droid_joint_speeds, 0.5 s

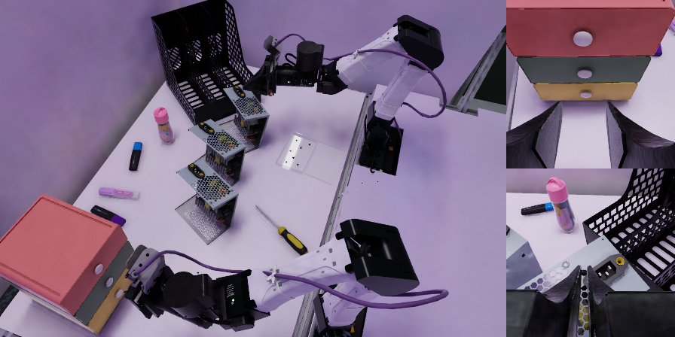R joints 9 78 32 42 -4 7, 411 -221 193, 97 23 -4, 22 -97 -12, 5. L joints 27 79 44 23 31 6, 404 421 201, 98 -7 -18, -7 -100 0, 38. Camera 84 595 942, 21 -57 -80, -94 -35 0

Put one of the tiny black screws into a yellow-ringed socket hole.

[0.01, 0.02, -0.01, 0.00, 0.01, 0.00, 1.00, 0.00, 0.00, 0.00, 0.00, 0.00, 0.00, 0.54]
